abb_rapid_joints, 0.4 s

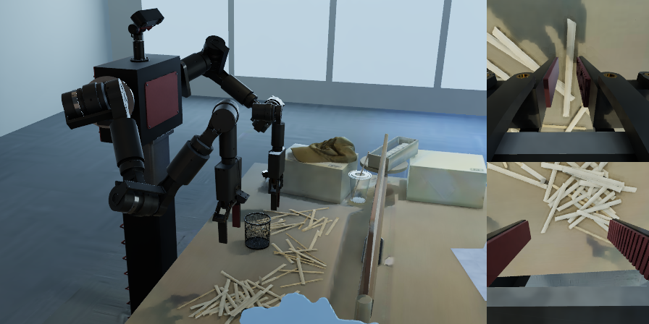R joints -69 60 127 -110 45 143 16, 446 -434 181, 0 2 -100, -1 -100 -2, 86. L joints 26 86 -38 -75 -57 98 100, 414 108 36, -2 0 -100, -2 100 0, 22. Camera 943 -1675 885, -32 88 -34, 94 35 0
T_ROB_R: MoveAbsJ [-69.1,60.5,126.6,-110.1,45.4,142.5,16.0], vmax, fine, tool0;
T_ROB_R: g_MoveTo 85.6;
T_ROB_L: MoveAbsJ [26.2,85.8,-38.3,-75.4,-56.8,97.6,100.2], vmax, fine, tool0;
T_ROB_L: g_MoveTo 21.8;

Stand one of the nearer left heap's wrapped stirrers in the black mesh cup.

T_ROB_L: MoveAbsJ [26.5,85.9,-38.2,-75.1,-56.6,97.2,100.2], vmax, fine, tool0;
T_ROB_L: g_MoveTo 23.3;
